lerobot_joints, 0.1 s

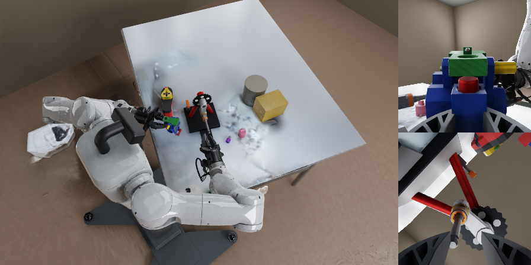R joints -4 -51 -56 -100 -51 38 -38, 391 19 115, 37 93 -7, -65 31 70, 29. L joints -43 38 85 -104 -52 -41 -53, 264 187 135, 52 -85 12, -85 -53 -4, 25. Camera -6 -449 1199, 30 41 -86, 81 -59 0
{"right_j1.pos": -4.1, "right_j2.pos": -50.9, "right_j3.pos": -56.0, "right_j4.pos": -100.3, "right_j5.pos": -50.5, "right_j6.pos": 37.9, "right_j7.pos": -38.0, "right_grip.pos": 32, "left_j1.pos": -42.9, "left_j2.pos": 38.5, "left_j3.pos": 84.6, "left_j4.pos": -103.7, "left_j5.pos": -51.7, "left_j6.pos": -40.9, "left_j7.pos": -53.0, "left_grip.pos": 28}

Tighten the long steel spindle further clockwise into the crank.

{"right_j1.pos": -5.5, "right_j2.pos": -51.2, "right_j3.pos": -55.3, "right_j4.pos": -98.7, "right_j5.pos": -50.3, "right_j6.pos": 38.3, "right_j7.pos": -39.3, "right_grip.pos": 33, "left_j1.pos": -42.9, "left_j2.pos": 38.5, "left_j3.pos": 84.6, "left_j4.pos": -103.7, "left_j5.pos": -51.7, "left_j6.pos": -40.9, "left_j7.pos": -53.0, "left_grip.pos": 0}
